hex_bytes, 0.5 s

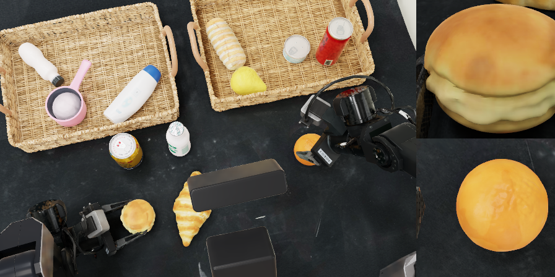R 222 1036 308, -40 87 30, 62 1 78, 93. L -157 1111 151, 88 26 40, 42 0 -91, 67. Camera 1142, 0 96 28, 100 0 0

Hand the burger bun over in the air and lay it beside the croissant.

79B80387C7FB7F87DC0098008018007E880181100F
